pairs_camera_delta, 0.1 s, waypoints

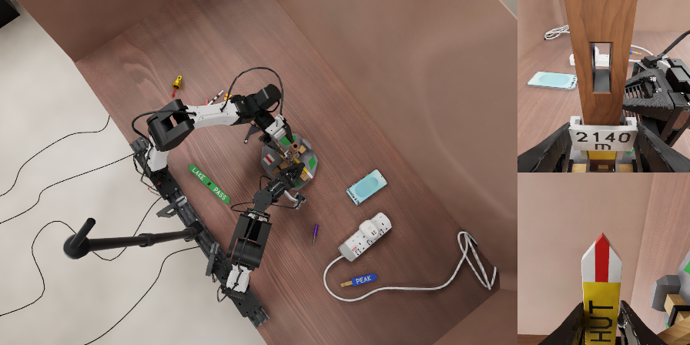R 141 -18 1294, 75 -66 10, 0 15 99, 22. L 97 -77 1263, 64 75 14, -75 65 -9, 45. Camera 1406, 0 -15 -99

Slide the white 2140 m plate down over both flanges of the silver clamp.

R: position x=+0 y=+0 z=+0 rotation rx=-0.1 ry=+0.3 rz=-0.1 grip=-11 | L: position x=+2 y=+1 z=+5 rotation rx=+0.4 ry=-0.6 rz=-0.5 grip=-10
